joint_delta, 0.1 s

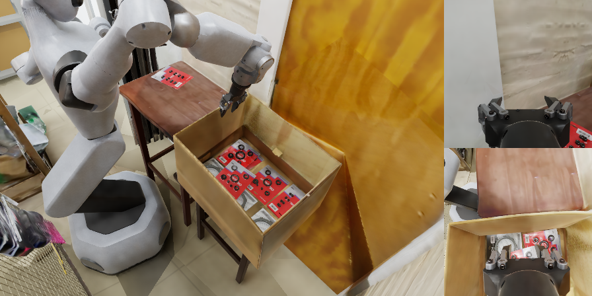R joints -92 -59 39 93 67 8 -67, 437 -264 150, -8 27 -96, 98 19 -3, 50. L joints 101 -63 -74 -135 -40 33 21, 417 343 149, 94 -23 -27, -24 -97 -1, 90. Camera 19 -933 846, 34 56 -75, 88 -47 5

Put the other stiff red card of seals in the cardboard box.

R516466552505542490473495
